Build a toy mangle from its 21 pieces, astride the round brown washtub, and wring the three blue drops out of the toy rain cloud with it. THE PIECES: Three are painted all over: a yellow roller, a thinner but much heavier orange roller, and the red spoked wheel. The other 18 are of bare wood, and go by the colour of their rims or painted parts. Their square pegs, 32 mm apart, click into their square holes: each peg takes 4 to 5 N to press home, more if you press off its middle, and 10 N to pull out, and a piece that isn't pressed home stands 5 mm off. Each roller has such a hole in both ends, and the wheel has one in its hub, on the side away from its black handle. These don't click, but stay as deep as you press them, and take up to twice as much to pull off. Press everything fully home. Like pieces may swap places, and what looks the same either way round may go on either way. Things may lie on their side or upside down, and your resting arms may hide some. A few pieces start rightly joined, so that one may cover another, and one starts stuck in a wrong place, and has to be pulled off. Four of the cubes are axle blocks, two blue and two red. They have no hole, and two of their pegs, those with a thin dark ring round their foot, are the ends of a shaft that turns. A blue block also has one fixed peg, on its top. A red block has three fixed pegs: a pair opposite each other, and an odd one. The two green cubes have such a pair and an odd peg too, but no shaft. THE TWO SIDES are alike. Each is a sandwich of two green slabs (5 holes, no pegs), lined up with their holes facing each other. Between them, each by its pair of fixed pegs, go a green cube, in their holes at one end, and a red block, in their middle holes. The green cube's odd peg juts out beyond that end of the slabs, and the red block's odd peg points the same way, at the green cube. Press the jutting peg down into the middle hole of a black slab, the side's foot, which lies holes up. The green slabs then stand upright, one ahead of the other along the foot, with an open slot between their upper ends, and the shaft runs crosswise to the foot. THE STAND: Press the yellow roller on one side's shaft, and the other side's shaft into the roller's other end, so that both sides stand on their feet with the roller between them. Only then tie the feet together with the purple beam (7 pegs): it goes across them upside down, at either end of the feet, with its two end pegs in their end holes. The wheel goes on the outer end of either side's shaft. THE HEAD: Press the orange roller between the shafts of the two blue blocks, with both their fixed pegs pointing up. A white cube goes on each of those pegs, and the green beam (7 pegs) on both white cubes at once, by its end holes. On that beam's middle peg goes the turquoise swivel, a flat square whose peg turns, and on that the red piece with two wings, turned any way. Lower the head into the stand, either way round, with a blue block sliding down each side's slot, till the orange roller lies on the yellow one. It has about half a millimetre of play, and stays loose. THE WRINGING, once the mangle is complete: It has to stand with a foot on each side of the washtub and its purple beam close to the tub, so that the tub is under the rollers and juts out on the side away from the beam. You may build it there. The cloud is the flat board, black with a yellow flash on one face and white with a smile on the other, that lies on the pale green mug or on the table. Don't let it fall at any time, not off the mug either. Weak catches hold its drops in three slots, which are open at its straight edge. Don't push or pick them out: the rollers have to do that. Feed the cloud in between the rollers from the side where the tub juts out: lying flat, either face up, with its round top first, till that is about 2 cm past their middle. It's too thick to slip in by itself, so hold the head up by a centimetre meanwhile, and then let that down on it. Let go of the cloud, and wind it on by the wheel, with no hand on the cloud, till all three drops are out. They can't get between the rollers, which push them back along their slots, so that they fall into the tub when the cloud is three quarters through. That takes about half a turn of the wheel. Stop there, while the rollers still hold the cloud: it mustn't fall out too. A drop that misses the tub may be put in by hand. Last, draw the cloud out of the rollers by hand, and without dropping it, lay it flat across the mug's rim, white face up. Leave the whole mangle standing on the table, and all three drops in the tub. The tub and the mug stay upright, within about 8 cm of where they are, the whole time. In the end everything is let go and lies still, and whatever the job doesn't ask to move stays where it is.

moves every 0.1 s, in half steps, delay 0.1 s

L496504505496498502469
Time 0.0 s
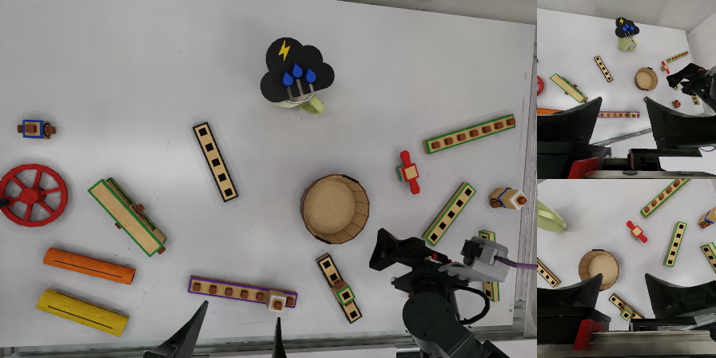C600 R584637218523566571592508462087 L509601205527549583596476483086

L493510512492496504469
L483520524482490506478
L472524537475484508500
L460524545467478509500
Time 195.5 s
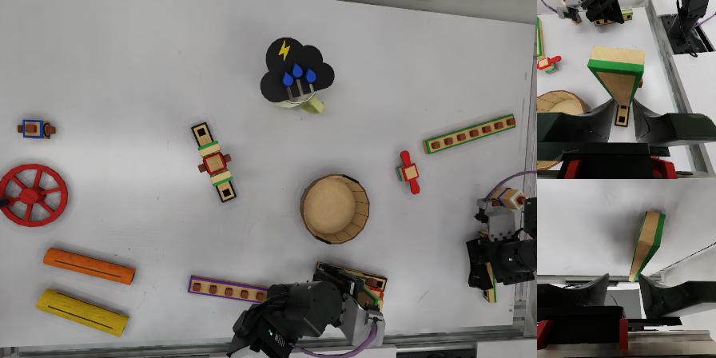C600 R650670185506594465599499514060 L569657189593534489487502401032

R482502500 L500506500
R483502499 L500506500
R483502499 L500506500
R488498498 L500504500
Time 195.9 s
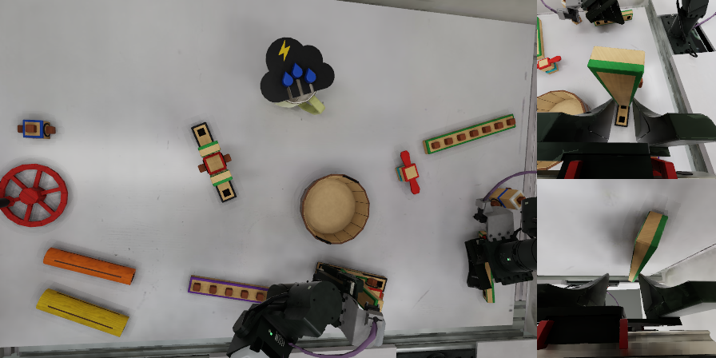C600 R650670185506593465599499513060 L569657189593534489487502401032

R493492499 L500506500
R496486502 L500504500
R497482503 L500506500
R500476503 L500506500
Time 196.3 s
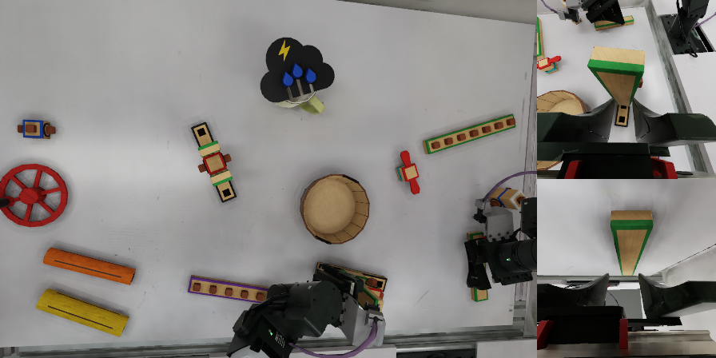C600 R650670185506593465599499513060 L569657189593534489487502401032

R500474503 L500506500
R503472505 L500506500
R504470508 L501506498
R504472508 L500504500
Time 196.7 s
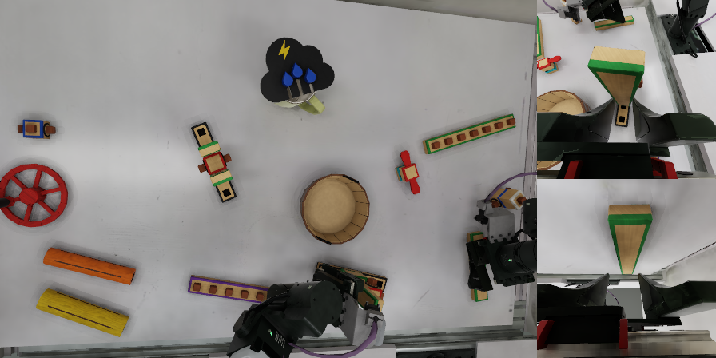C600 R650669185505593464599499512060 L569657189593534489487502401032

R502474507 L500506500
R501478506 L500506500
R498478506 L500506500
R499480507 L500506500
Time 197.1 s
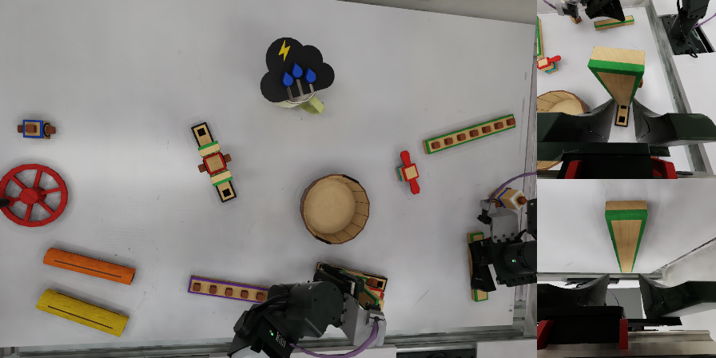C600 R650668185505593464599499512060 L569657189593535489488502401032

R499480507 L500506500
R498482509 L500506500
R498482509 L498506499
R498482509 L497504500
R498482509 L497506500
R498482509 L497506500
R499484507 L497506500
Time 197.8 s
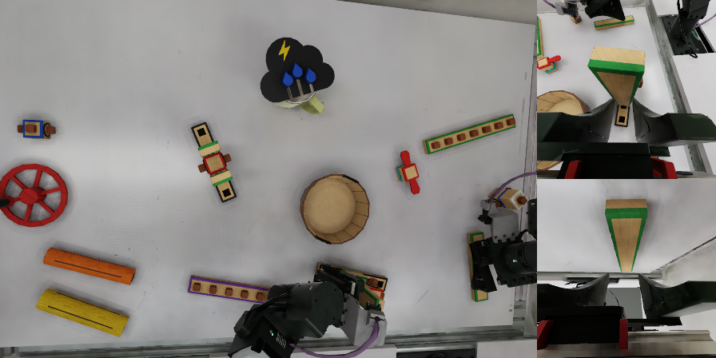C600 R651667185505593464599499512060 L570657189593535489488502401032

R497490503 L497506500
R497496500 L497506500
L497504500
L497506500
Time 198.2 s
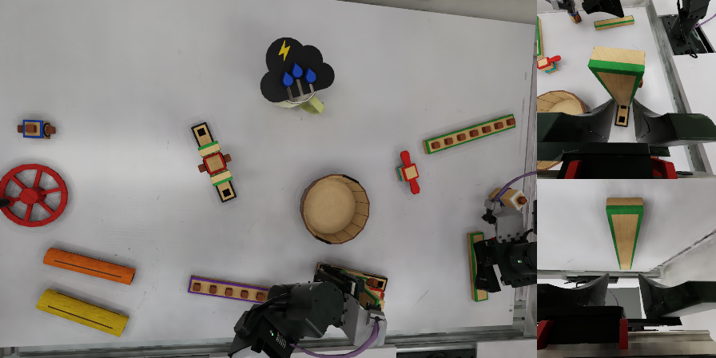C600 R651665186506594465599499513060 L570657189593535489488502401032

L497504500
L497504500
R500508497 L498502499
R502518494 L500500500496500505490
R503530490 L494508498494500508490
R506538487 L491516495492498509490
R504546483 L488524493492498509490
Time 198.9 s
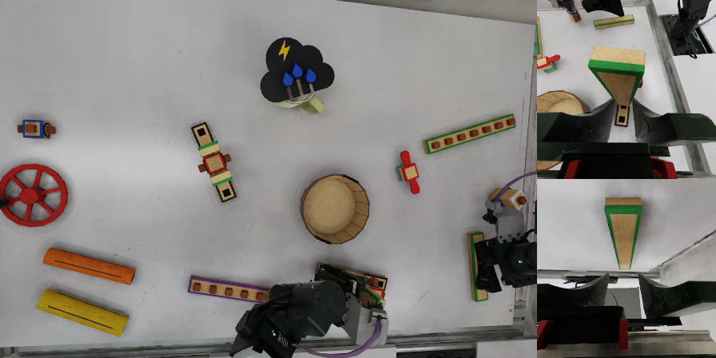C600 R651666185505594466599499513060 L570657189593536489488500401032

R503544484 L486528491492498509490
R503540487 L486528491492498509490
R503538490 L486526491492498509490
R502540488 L486526491492498509490
